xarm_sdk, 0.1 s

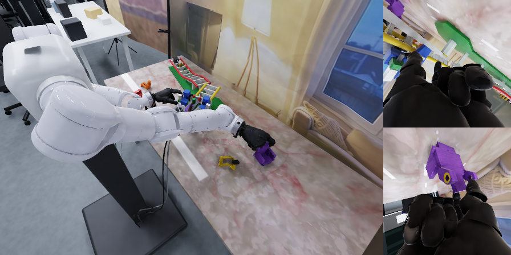R 611 -349 111, 84 -20 -50, 23 97 0, 21, tips -13 -134 178, -11 -168 181, -18 -134 104, -4 -136 98, 14 -135 95. L 441 115 122, 45 -90 0, 90 45 -1, 36, tips 4 129 197, 7 177 185, 1 131 108, 14 131 99, 30 132 94. Camera 39 -550 773, 39 54 -75, 81 -59 0
right.set_servo_cartesian([611.4, -348.8, 110.7, -179.8, 59.9, 166.7])
right.set_gripper_position(189)
right.move_thumb(-13.1, -134.3, 178.1)
right.move_index(-11.4, -168.1, 180.7)
right.move_middle(-17.8, -134.1, 104.2)
right.move_ring(-4.1, -136.1, 98.0)
right.move_little(13.5, -134.6, 95.1)
left.set_servo_cartesian([441.5, 114.6, 122.4, -102.1, 89.2, -165.6])
left.set_gripper_position(327)
left.move_thumb(4.4, 129.4, 196.9)
left.move_index(7.0, 177.1, 184.9)
left.move_middle(0.9, 130.6, 108.2)
left.move_ring(14.0, 130.7, 98.6)
left.move_little(30.2, 131.7, 94.0)

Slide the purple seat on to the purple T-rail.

right.set_servo_cartesian([611.4, -348.8, 103.0, -180.0, 59.8, 166.5])
right.set_gripper_position(219)
right.move_thumb(-13.0, -134.3, 178.1)
right.move_index(-11.3, -167.9, 180.6)
right.move_little(13.6, -134.6, 95.3)
left.set_servo_cartesian([441.5, 114.8, 122.4, -98.7, 89.2, -162.3])
left.set_gripper_position(349)
left.move_thumb(4.7, 129.5, 196.8)
left.move_index(7.2, 176.8, 184.8)
